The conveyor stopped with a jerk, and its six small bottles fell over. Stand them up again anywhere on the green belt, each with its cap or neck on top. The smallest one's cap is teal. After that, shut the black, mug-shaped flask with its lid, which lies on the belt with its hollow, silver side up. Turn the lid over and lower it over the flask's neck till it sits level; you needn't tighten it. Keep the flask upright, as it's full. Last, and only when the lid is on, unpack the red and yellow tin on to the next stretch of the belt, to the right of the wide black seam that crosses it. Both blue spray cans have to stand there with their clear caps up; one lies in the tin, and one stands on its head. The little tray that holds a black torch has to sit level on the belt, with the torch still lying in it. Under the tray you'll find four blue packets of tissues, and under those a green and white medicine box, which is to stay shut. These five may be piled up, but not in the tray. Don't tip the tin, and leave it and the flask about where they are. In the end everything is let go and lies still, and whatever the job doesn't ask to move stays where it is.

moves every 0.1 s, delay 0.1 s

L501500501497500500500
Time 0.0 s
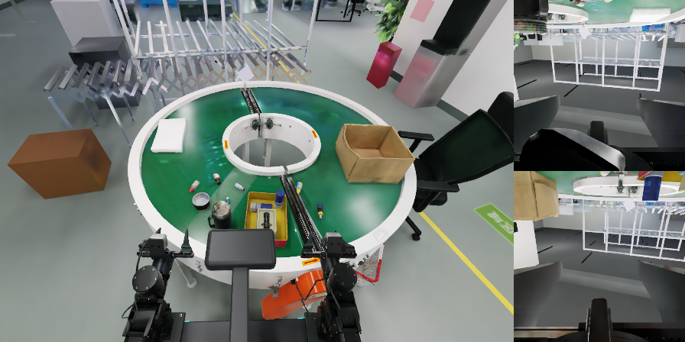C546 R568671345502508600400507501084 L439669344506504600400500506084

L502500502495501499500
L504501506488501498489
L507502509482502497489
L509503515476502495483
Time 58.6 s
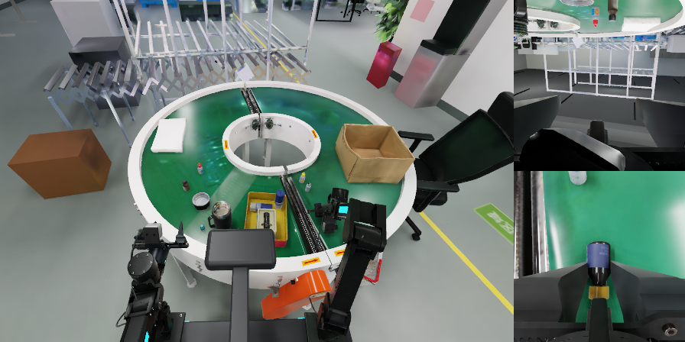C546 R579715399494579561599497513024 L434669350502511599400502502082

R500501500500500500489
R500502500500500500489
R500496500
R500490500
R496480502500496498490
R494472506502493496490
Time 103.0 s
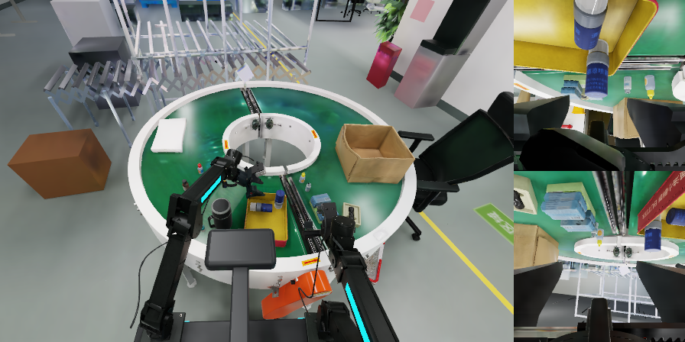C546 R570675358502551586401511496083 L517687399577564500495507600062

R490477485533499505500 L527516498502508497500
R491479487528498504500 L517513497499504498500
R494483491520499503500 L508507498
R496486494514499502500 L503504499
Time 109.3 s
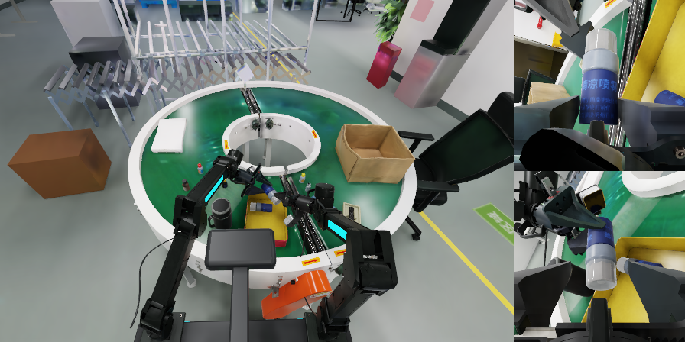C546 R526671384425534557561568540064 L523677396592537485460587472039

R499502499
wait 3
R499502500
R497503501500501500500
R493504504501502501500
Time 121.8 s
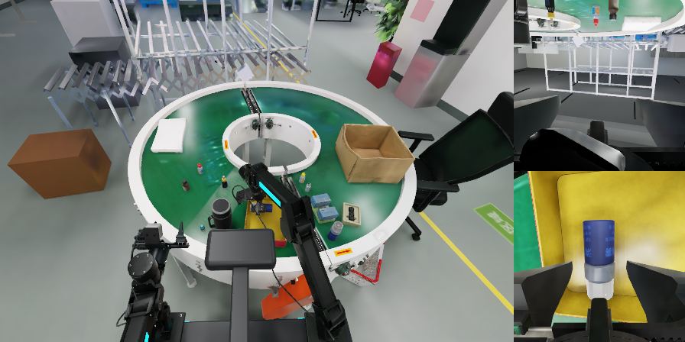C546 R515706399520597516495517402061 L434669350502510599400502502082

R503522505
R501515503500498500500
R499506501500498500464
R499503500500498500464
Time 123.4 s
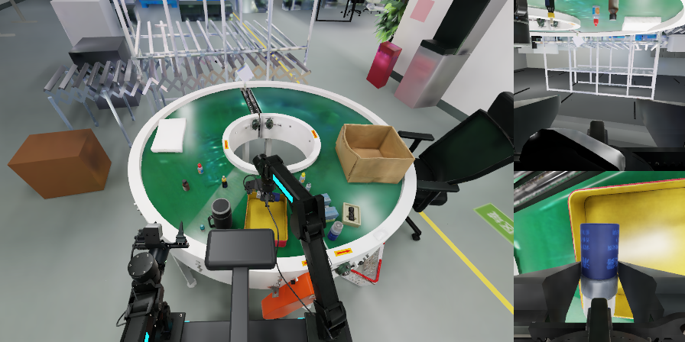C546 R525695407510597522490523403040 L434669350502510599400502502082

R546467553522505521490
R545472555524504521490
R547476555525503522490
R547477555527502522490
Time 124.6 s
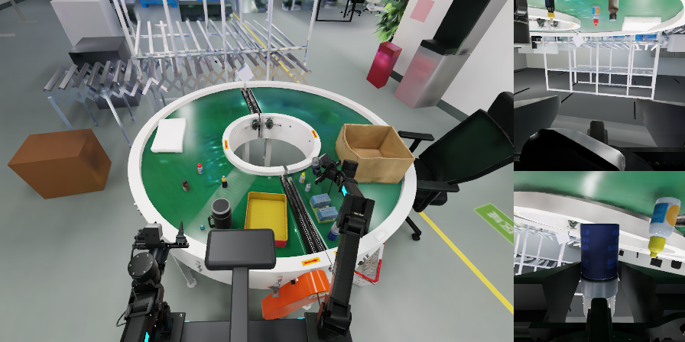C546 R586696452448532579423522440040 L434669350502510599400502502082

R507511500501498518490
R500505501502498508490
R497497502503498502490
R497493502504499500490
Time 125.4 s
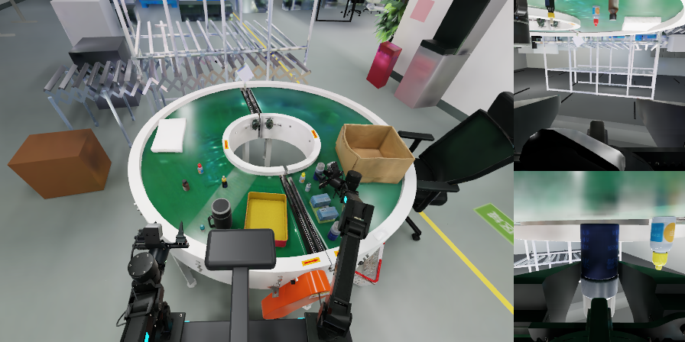C546 R589704452442520579420503440040 L434669350502510599400502502082

R498495501
R498495501
R499495501
R500497501
hold
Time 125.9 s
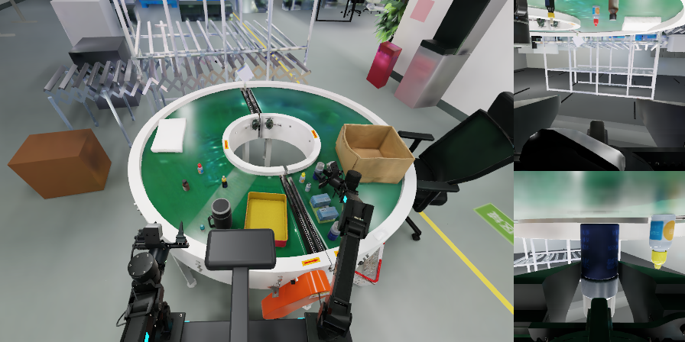C546 R589703452442519579420503440040 L434669350502510599400502502082

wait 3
R500504500
R500507500
R500510500
R500512500
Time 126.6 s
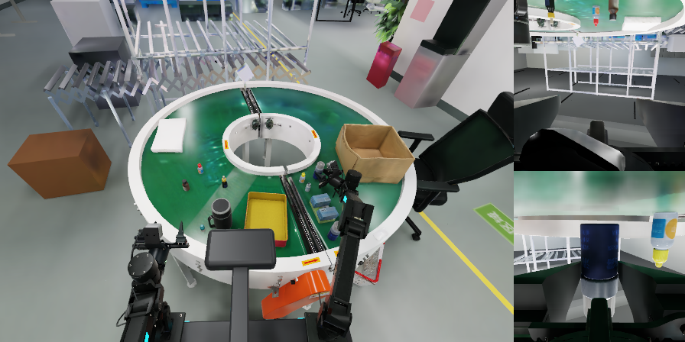C546 R589703452442519579420505440040 L434669350502510599400502502082

R500509499
R500505500
R500504500500500501523
R500504499499500501523
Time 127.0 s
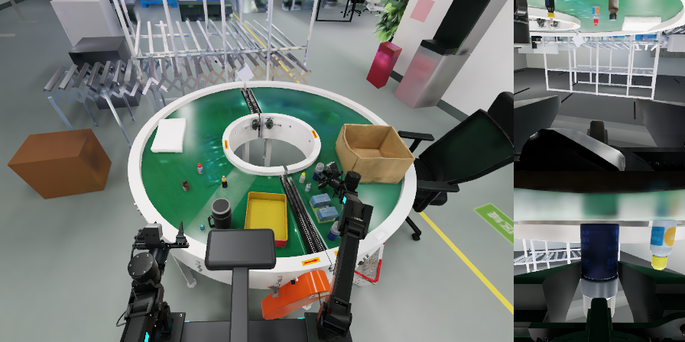C546 R589705452442519579420505440042 L434669350502510599400502502082

R500505499499500501517
R500507499
R501506499
R501505499
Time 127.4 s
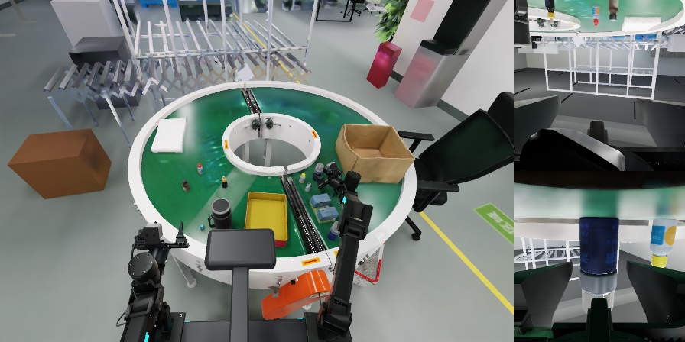C546 R589705452441518579421505440061 L434669350502510599400502502082

R501503500
R501502500
hold
hold
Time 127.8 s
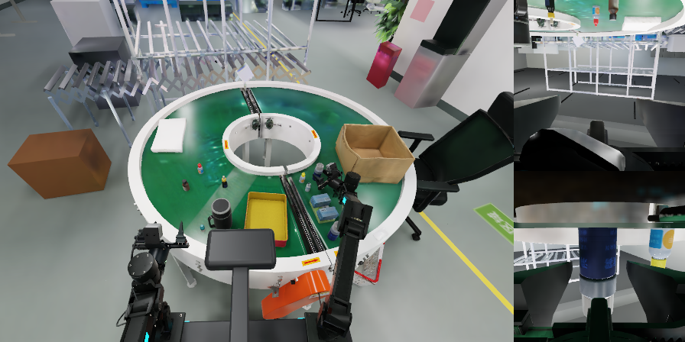C546 R589706452441519579420504440061 L434669350502510599400502502082

hold
R503495497
R505491493
R507481487499501501500
R511472484498501502500
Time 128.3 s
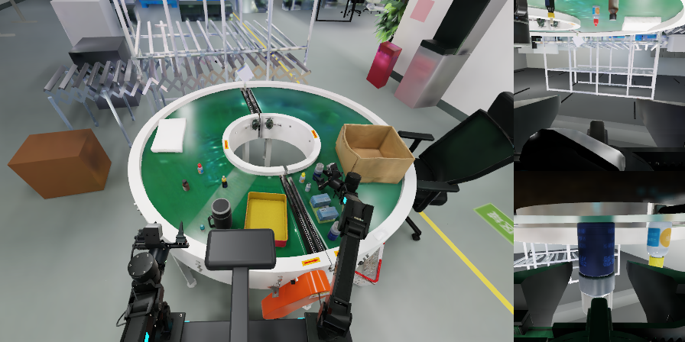C546 R589705450441519579420502440061 L434669350502510599400502502082

R508468480491506508510
R504470476484511515510
R496474467480516515515
R491476458480517512511
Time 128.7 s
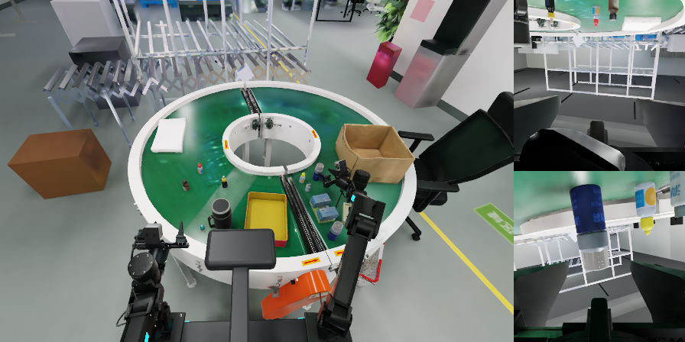C546 R593694441447525581415485449072 L434669350502510599400502502082

R484478449483517506510
R480480444485517502505
R477482439489516497500
R477482437492514493500
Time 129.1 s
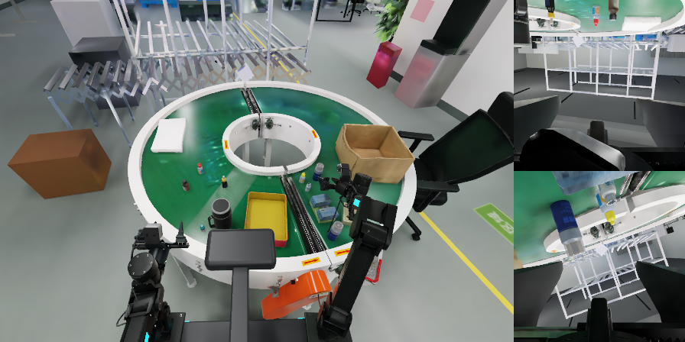C546 R588686419463540584408471473083 L434669350502510599400502502082

R478484437496513491500
R477484436498512490500
R478484438502510489500
R479484439505509488500
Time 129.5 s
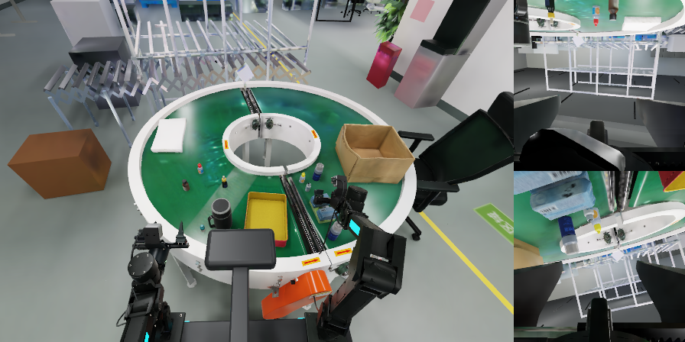C546 R579680393480548585403480489083 L434669350502510599400502502082

R480485443508507489500
R481485446511506489500
R483485452513505490500
R485486455515504491500
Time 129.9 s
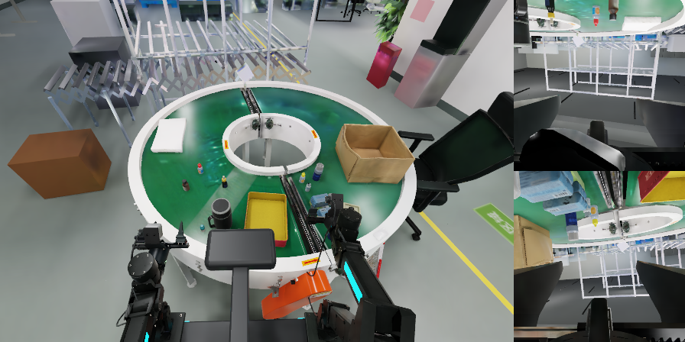C546 R572674371493540591400494495083 L434669350502510599400502502082

R487487461517502493500
R488488465518501494500
R490489473517500495500
R492489479515500497500
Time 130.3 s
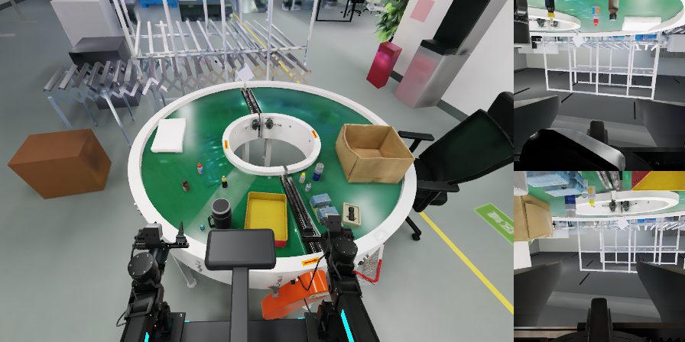C546 R567670356496521598400501496083 L434669350502510599400502502082

R496492487511501498500
R498495492507501498500
R500497496504501499500
R500496498503500499500
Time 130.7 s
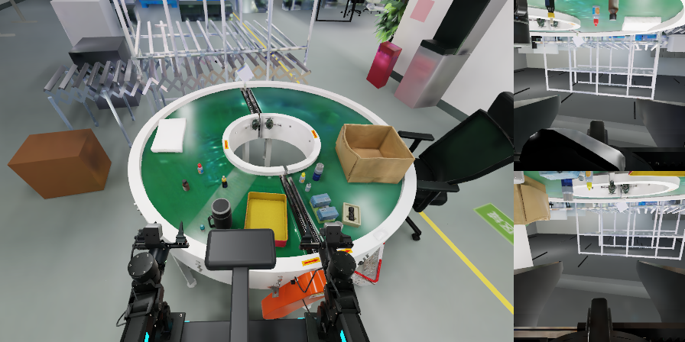C546 R565669352497510599400503496083 L434669350502510599400502502082

R500497499
R501496499
R500496499
R500496499
R500498499
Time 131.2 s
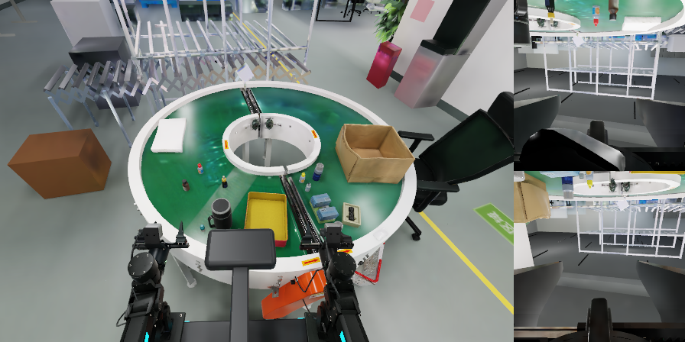C546 R565668351497509600400503497083 L434669350502510599400502502082

hold
hold
hold
hold
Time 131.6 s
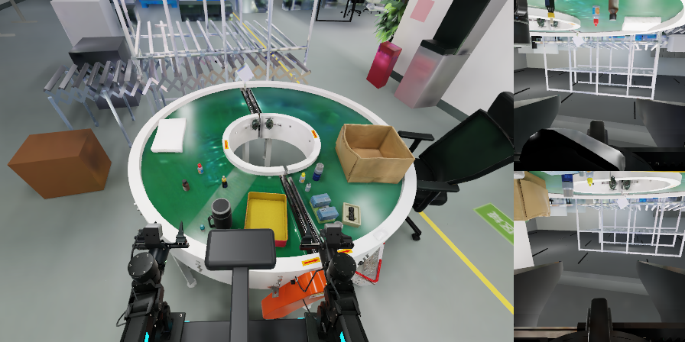C546 R565668351497508600400503497083 L434669350502510599400502502082

hold
hold
hold
hold
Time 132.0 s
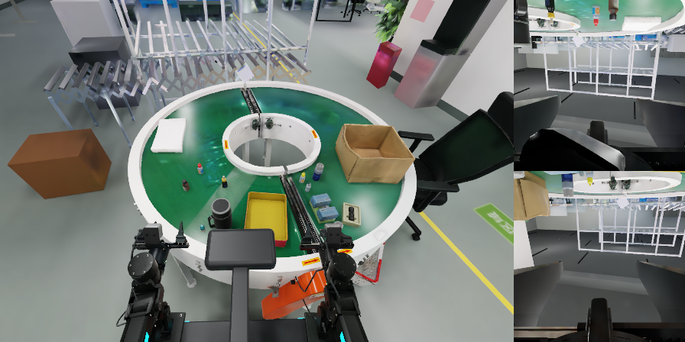C546 R565668351497508600400503497083 L434669350502510599400502502082

hold
hold
hold
hold
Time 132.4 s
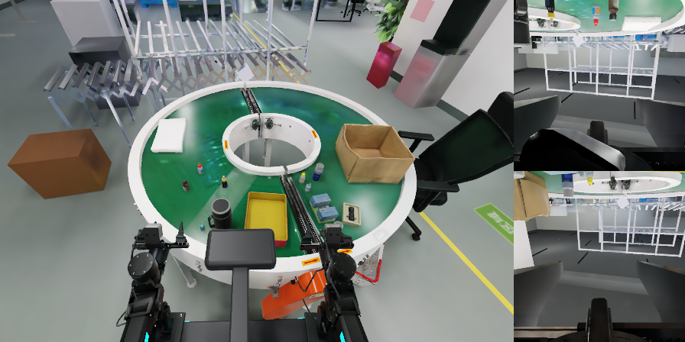C546 R565668351497508600400503497083 L434669350502510599400502502082

hold
hold
hold
hold
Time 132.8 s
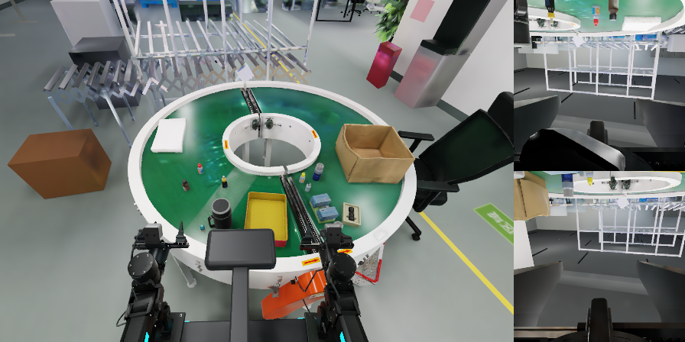C546 R565668351497508600400503497083 L434669350502510599400502502082

done
